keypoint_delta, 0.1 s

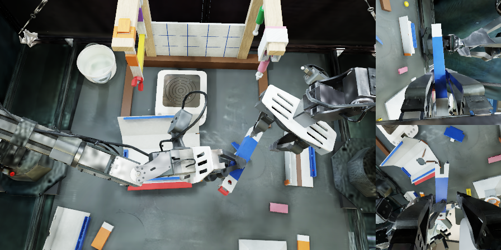R 151 558 180, -35 94 0, 81 30 -51, 41. L 106 597 140, 91 37 21, 38 -92 -4, 17. Camera 836, 0 93 36, 100 0 0

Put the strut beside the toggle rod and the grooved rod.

R502496499501499499494498503 L500500500495512501505489499
